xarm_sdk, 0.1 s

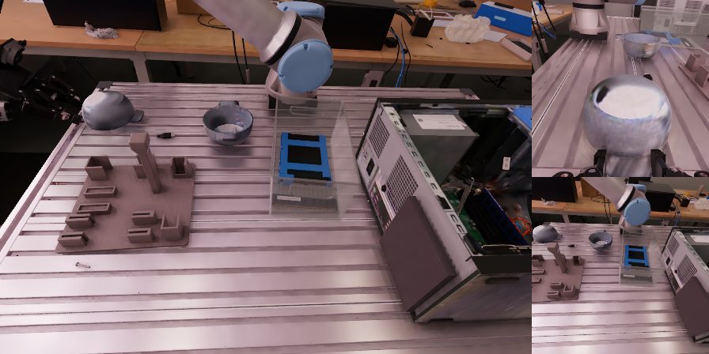R 128 -545 27, 2 81 -59, 100 0 4, 49. Camera 760 -126 466, -68 6 -73, 4 100 5
arm.set_servo_cartesian([128.4, -545.0, 27.2, 176.6, -53.6, 92.9])
arm.set_gripper_position(480)

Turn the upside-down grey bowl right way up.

arm.set_servo_cartesian([129.7, -543.1, 70.0, 157.7, -55.5, 115.0])
arm.set_gripper_position(87)
